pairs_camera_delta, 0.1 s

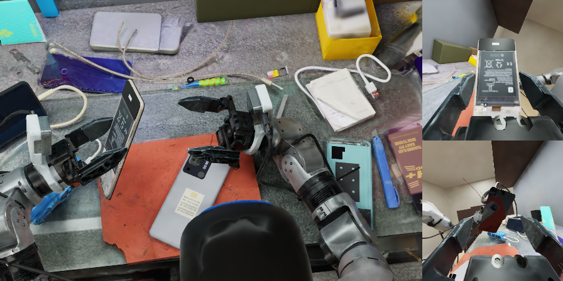R -32 -21 823, -88 -11 -46, -20 -80 57, 82. L -138 -5 807, 87 -50 3, 35 57 -75, 73. Camera 882, 0 -43 -90

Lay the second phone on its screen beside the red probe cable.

R: position x=+7 y=+8 z=+5 rotation rx=+8.9 ry=+7.4 rz=-10.0 grip=+1 | L: position x=-34 y=+37 z=+7 rotation rx=-3.7 ry=-15.1 rz=+3.7 grip=-40
